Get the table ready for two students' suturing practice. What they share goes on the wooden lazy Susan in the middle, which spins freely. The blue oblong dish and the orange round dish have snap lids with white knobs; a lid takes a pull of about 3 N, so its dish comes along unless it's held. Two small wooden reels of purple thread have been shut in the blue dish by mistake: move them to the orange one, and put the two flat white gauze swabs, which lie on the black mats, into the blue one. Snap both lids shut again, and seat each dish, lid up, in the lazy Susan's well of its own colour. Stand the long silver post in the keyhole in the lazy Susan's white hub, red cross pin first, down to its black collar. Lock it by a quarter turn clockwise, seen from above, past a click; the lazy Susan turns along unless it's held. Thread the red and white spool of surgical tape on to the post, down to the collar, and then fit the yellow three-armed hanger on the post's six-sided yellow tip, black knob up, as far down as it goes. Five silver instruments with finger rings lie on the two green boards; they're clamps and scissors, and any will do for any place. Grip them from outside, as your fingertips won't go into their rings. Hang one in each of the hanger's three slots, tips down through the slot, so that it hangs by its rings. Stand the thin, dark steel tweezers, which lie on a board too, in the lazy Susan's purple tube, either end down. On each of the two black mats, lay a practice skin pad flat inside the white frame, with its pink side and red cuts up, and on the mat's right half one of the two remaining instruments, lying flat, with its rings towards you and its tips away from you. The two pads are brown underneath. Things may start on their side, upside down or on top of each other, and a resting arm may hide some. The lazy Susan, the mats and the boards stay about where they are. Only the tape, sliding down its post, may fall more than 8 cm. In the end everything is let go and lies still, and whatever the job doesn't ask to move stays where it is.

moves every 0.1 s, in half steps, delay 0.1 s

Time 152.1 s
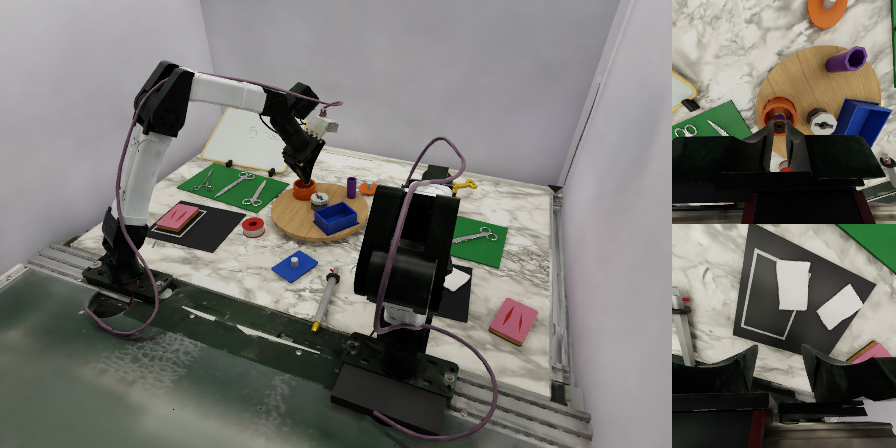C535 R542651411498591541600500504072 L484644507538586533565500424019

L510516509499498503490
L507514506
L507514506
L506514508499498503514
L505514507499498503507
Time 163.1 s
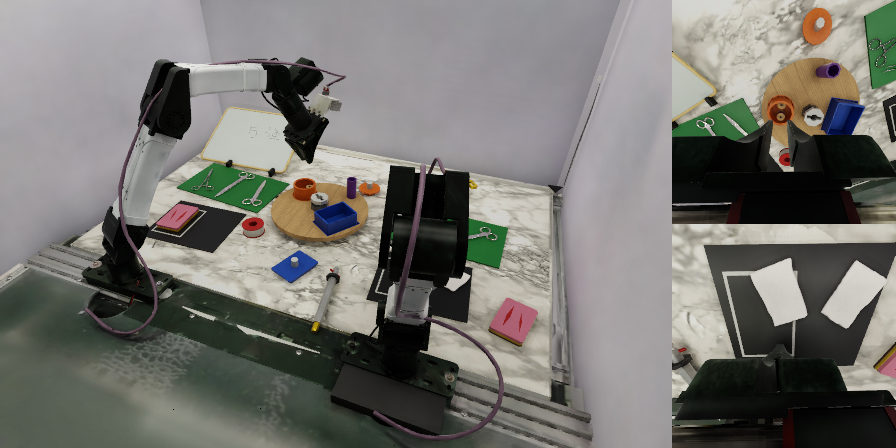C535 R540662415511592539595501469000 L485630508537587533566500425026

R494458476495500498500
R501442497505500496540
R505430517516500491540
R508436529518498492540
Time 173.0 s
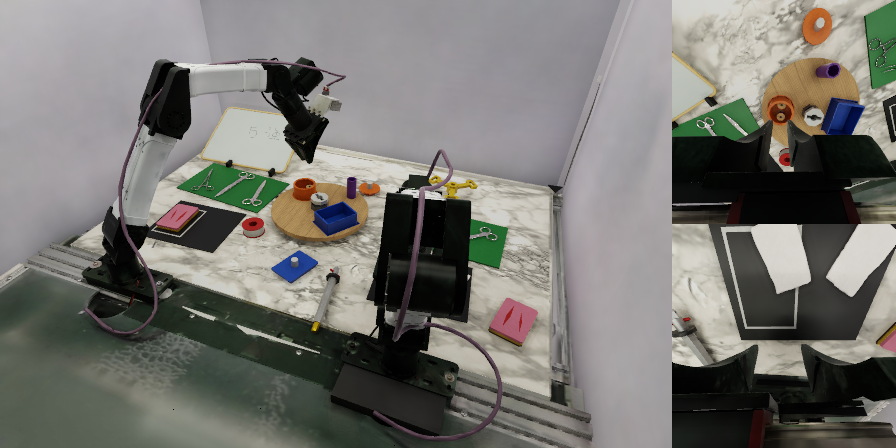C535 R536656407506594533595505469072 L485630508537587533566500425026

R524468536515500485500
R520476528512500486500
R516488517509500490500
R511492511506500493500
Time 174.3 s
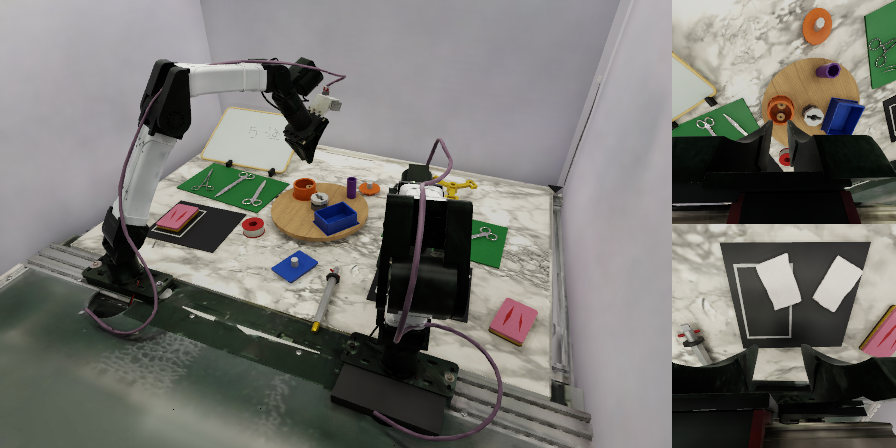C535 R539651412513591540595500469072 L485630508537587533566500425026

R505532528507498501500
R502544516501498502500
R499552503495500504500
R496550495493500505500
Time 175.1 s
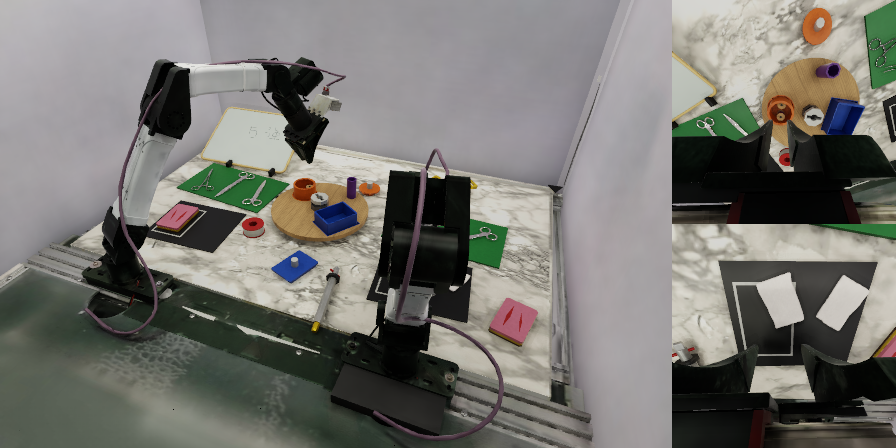C535 R541658418514589543595500470072 L485630508537587533566500425026

R495532483492500506500
R492532480492500506500
R492526480493500505500
R492520482493502505500
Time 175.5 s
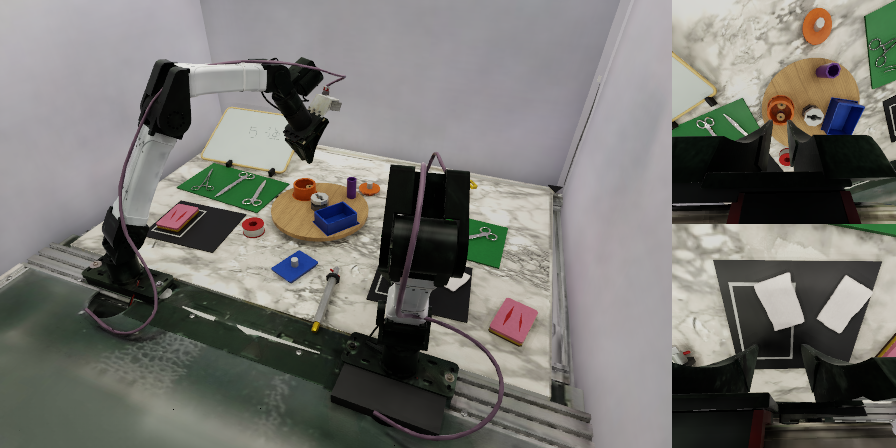C535 R541660418514590542595500470072 L485630508537587533566500425026

R493516483493502505500
R493516483493502505500
R493516483493500505500
R493516483493500505500
R493516483493500505500
R493516483493502505500
R493516483493502505500
R493514483495500504500
R495510487
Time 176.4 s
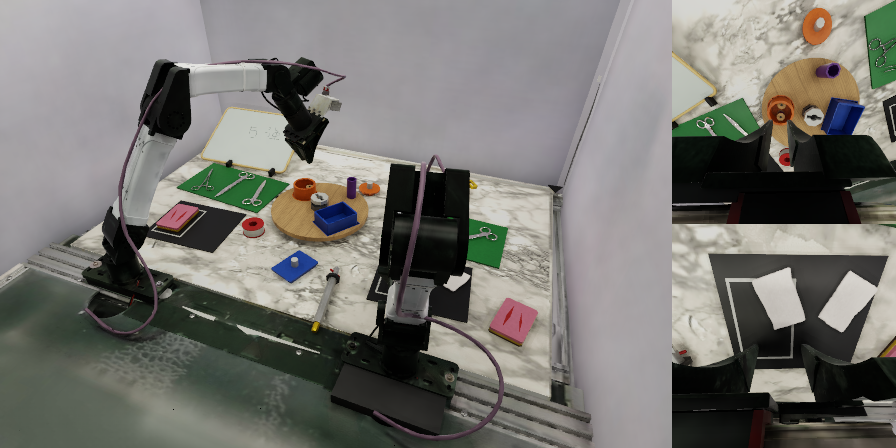C535 R541661417513591540595500470072 L485630508537587533566500425026

R498504494
R498502496
R498502496
R498502496
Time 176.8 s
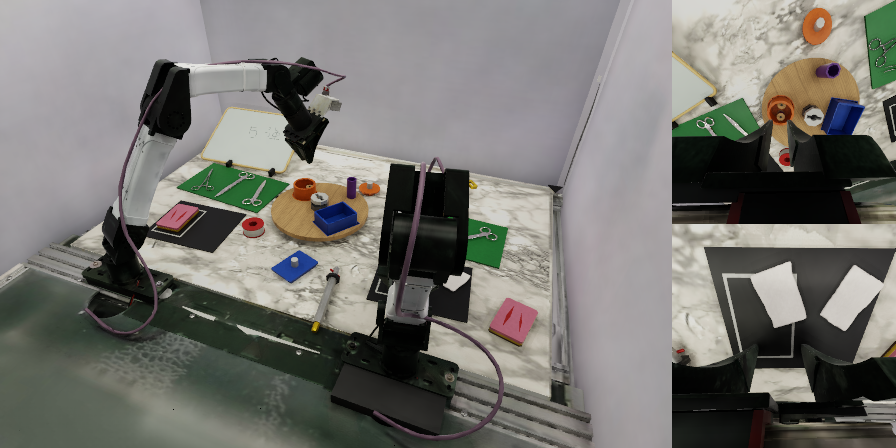C535 R541662416512591540595500470072 L485630508537587533566500425026

R498502496
R498502496
R498502496
R498502496
R498502496
R498502496
R498502496
R498502496498500501460
R498502496498500501460
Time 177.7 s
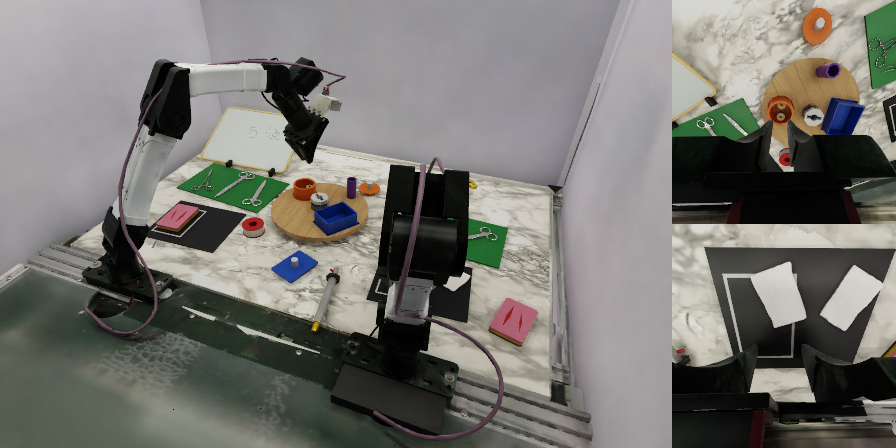C535 R541662416512591540595501470067 L485630508537587533566500425026

R498502496498500501460
R498496496498502501466
R498496496498502501470
R498496496499502503486
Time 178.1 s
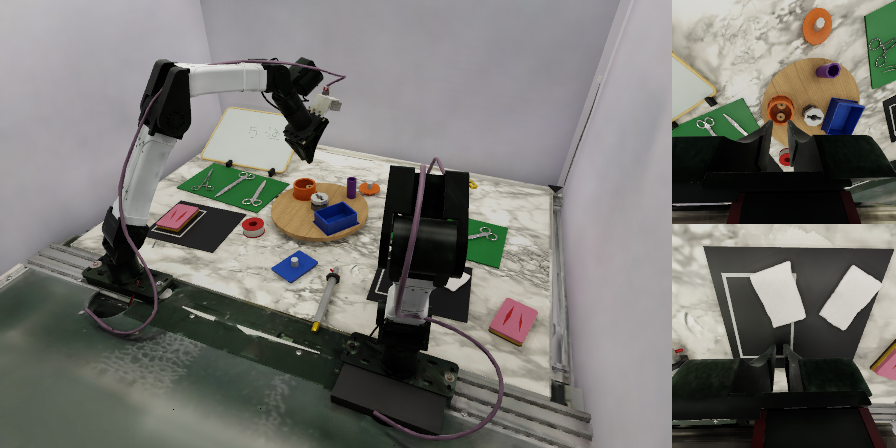C535 R541661416513591540595500470007 L485630508537587533566500425026

R497496499
R497496499
R497496499
R497496499
R498496501
R499496503
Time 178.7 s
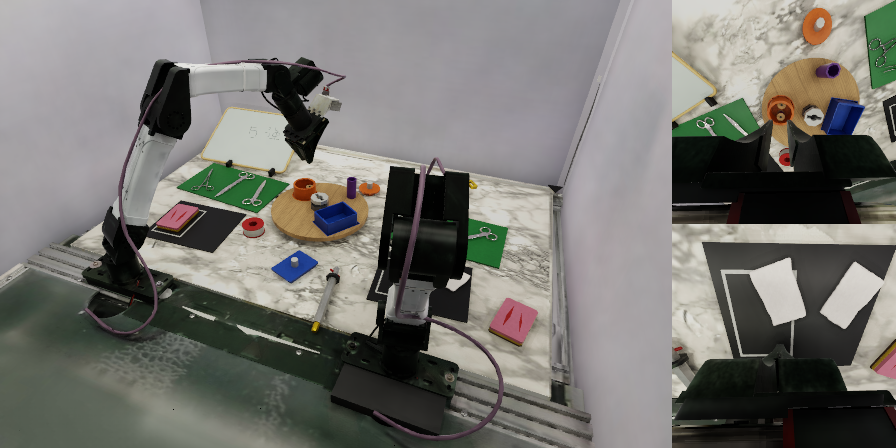C535 R541662415512591540595500470000 L485630508537587533566500425026

R502496504
R502496504
R502496504
R502496504
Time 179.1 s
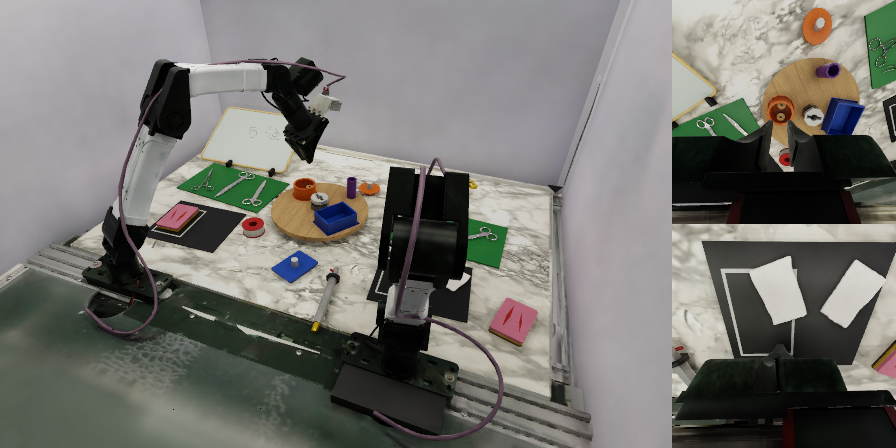C535 R540662415512591539595501470000 L485630508537587533566500425026

R502496504
R502496504
R502496504
R502496504
R502496504
R502496506
R502496506
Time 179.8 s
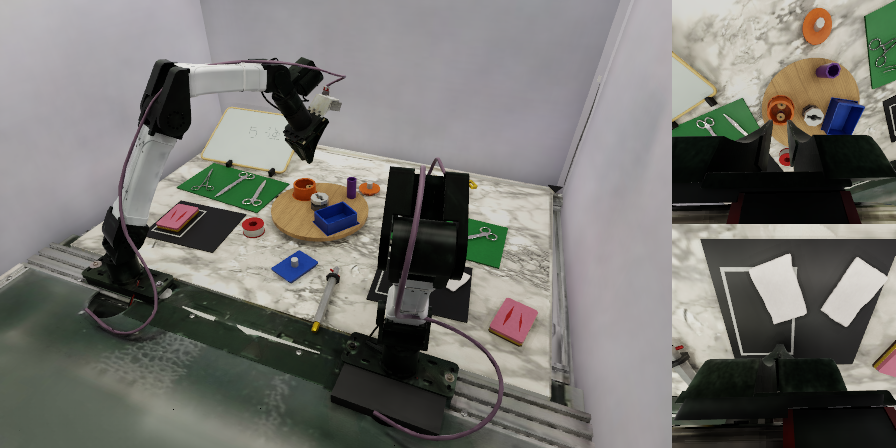C535 R540662415512591539595501469000 L485630508537587533566500425026

R503496507
R503496507
R500492496496500500500
R497486482491500499500
R495472478491500499500
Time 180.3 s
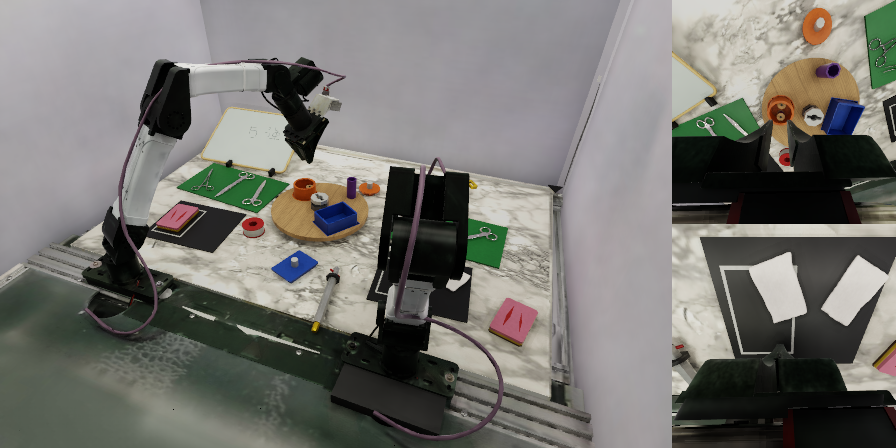C535 R540661414511592538595501469000 L485630508537587533566500425026

R492462475
R493452483501498497540
R497448488505500496540
R497460493505498496540
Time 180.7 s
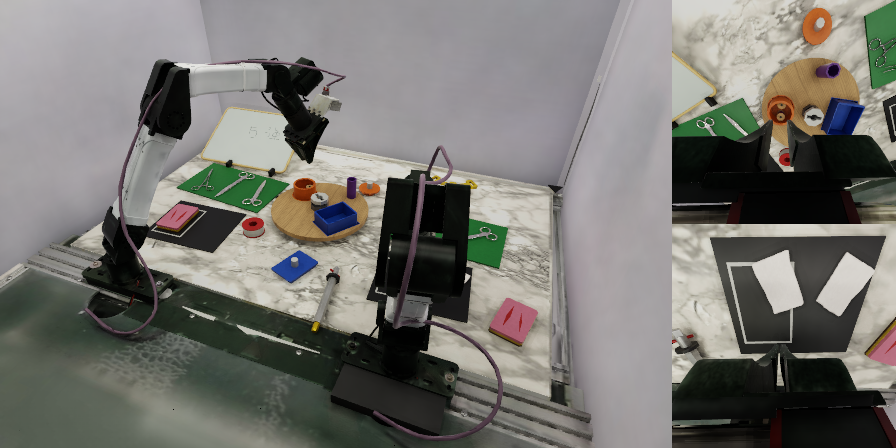C535 R540655413511592538595501469022 L485630508537587533566500425026

R498472494503498497535
R497492493499498498531
R498502494497498499519
R497504499
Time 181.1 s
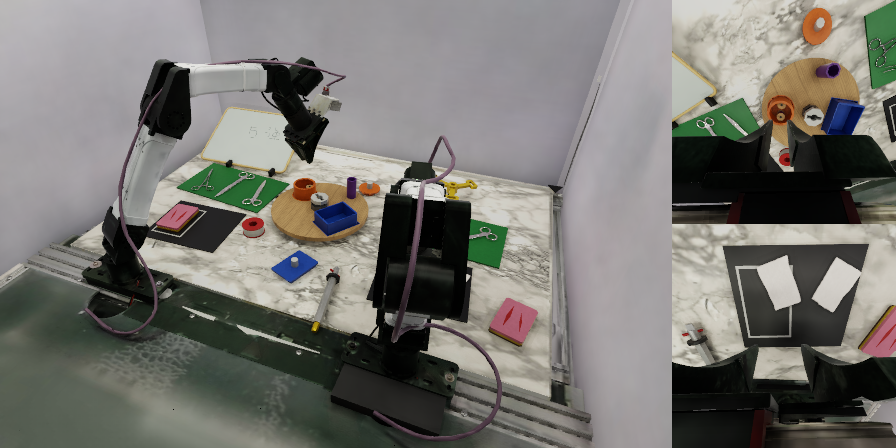C535 R539650412511591540595502469072 L485630508537587533566500425026

R498504501
hold
hold
hold
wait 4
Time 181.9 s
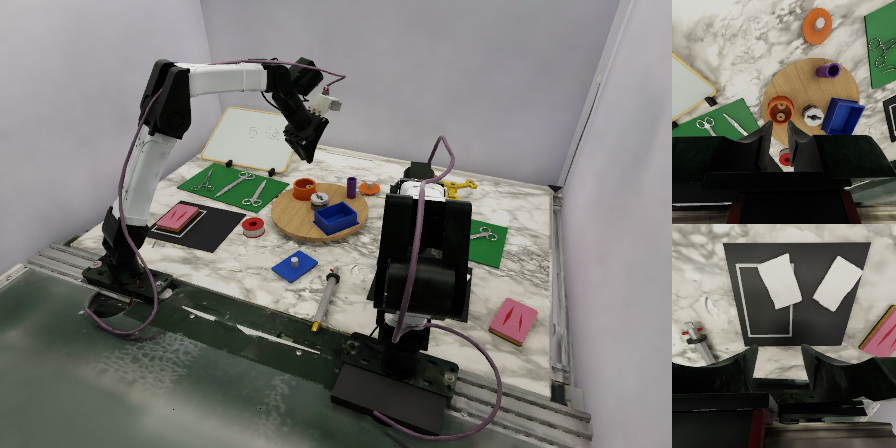C535 R539650412511591540595502469072 L485630508537587533566500425026

hold
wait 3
R505506511504500498500
R506512519508502499500
R507522523508502499500
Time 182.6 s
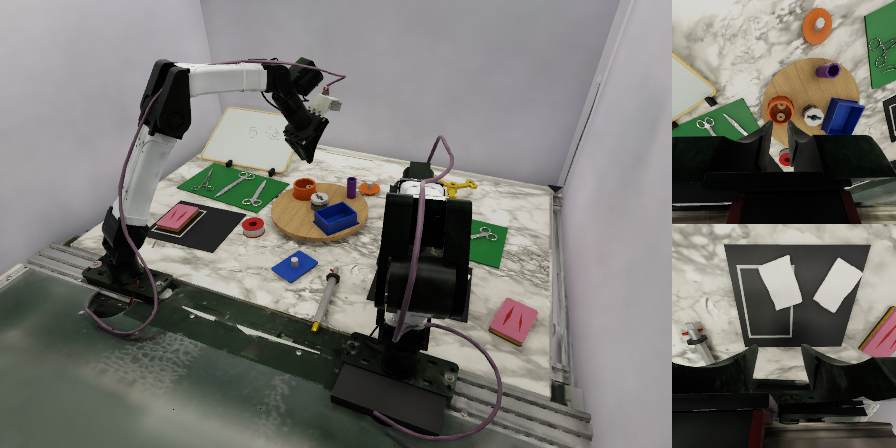C535 R539651413511591540595502470072 L485630508537587533566500425026

R507530523506502500500
R506536519
R506536515502500499500
R505532511500500500500
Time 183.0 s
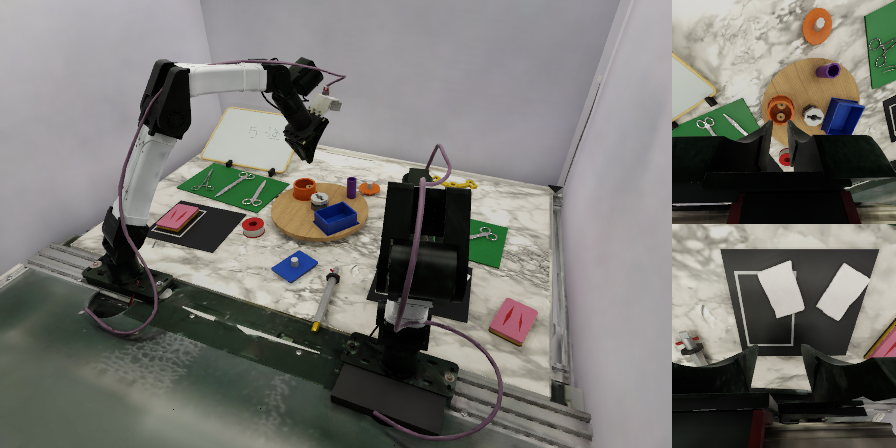C535 R540656415511591541595502470072 L485630508537587533566500425026

R506524508
R507520506500502500500
R504520500
R504516498
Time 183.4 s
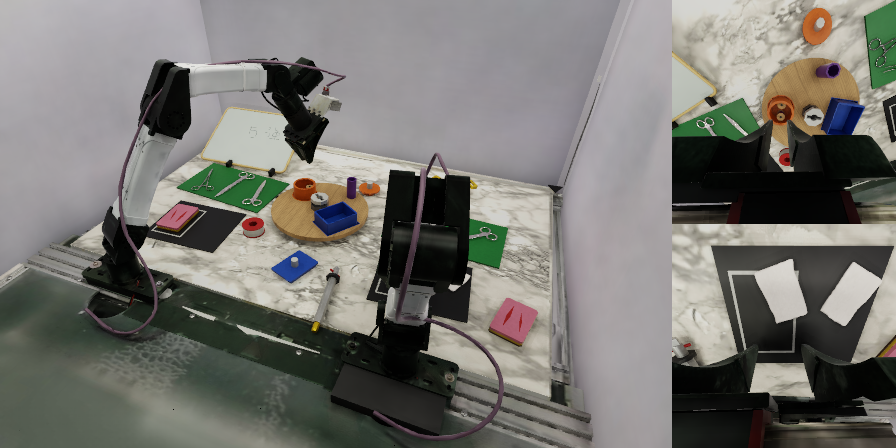C535 R540660415511591540595501470072 L485630508537587533566500425026

R503514497498500501500
R503512497
R503506497
R504500498
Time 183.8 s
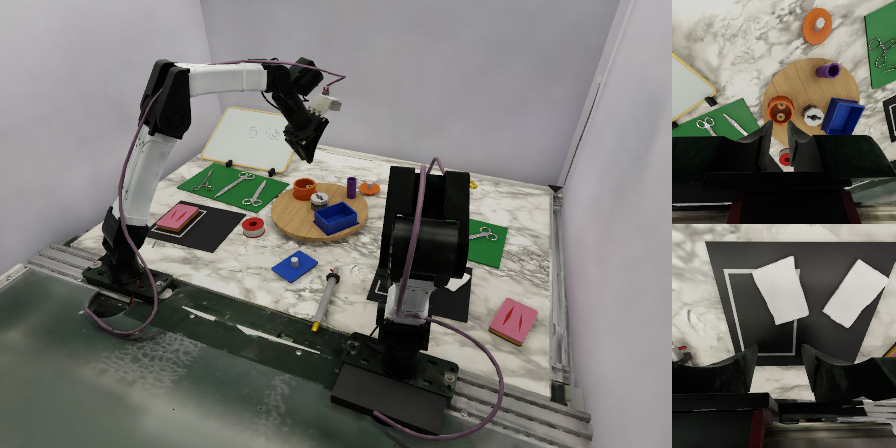C535 R540661415511591539595501470072 L485630508537587533566500425026

hold
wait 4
R502498499500500500460
R499500498500500500460
R497500499500498500460
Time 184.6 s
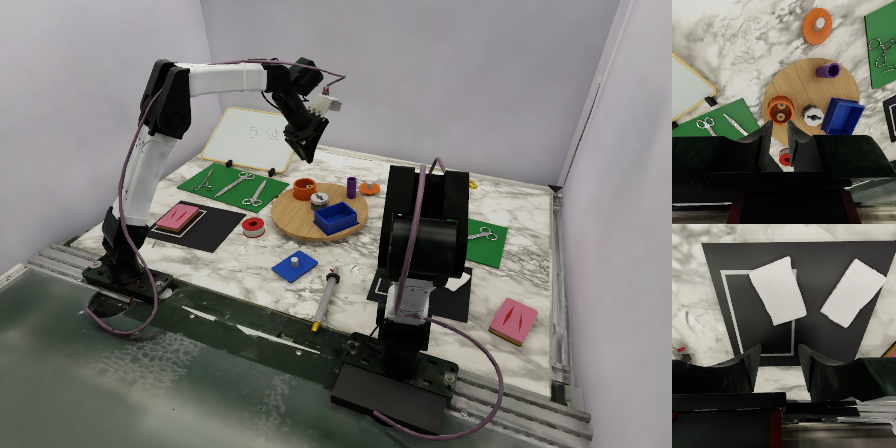C535 R540661415512591539595501468048 L485630508537587533566500425026

R497500499500498500466
R497500499500498500470
R497500499500498500486
hold
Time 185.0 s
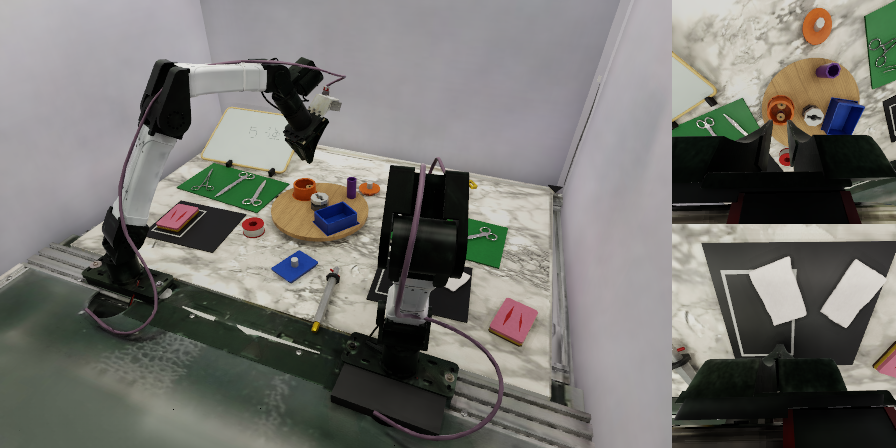C535 R540661415512591539595501469000 L485630508537587533566500425026

hold
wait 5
R496496484492500501500
R491490473486500504500
R488474470488494503500
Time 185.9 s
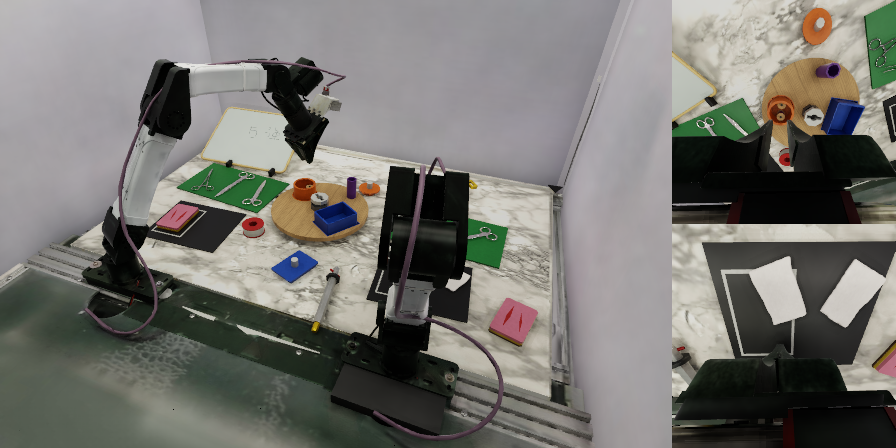C535 R540661414512592538595501469000 L485630508537587533566500425026

R488456477492490501500
R492440497498480501500
R498432512500472500500
R507444523492462501540
